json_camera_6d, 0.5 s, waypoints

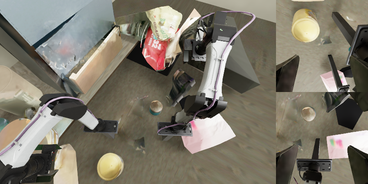R 282 -157 680, 3 -2 100, 100 2 -2, 87. L -375 311 612, -16 29 94, 0 -95 30, 87. Camera 1234, -1 -46 -89
{"right": {"position": [0.282, -0.157, 0.680], "rotation": [0.023, -0.999, -0.023, 0.999, 0.024, -0.025], "gripper": 0.087}, "left": {"position": [-0.375, 0.311, 0.612], "rotation": [-0.987, -0.050, -0.151, 0.003, -0.955, 0.298], "gripper": 0.087}}

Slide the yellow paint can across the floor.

{"right": {"position": [0.282, -0.157, 0.680], "rotation": [0.023, -0.999, -0.023, 0.999, 0.024, -0.025], "gripper": 0.087}, "left": {"position": [-0.329, 0.459, 0.673], "rotation": [-0.866, 0.501, 0.013, -0.484, -0.843, 0.236], "gripper": 0.087}}
